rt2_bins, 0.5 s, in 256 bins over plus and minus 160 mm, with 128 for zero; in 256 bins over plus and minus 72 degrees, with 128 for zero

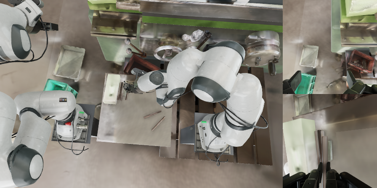R 179 100 91, 4 43 -90, -12 -89 -43, 12. L 352 480 463, 48 0 -88, 0 -100 0, 89. Camera -140 7 1242, 26 1 -97, 8 -100 1

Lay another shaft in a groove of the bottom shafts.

0 133 148 109 129 127 130 255 128 128 128 128 128 128 1
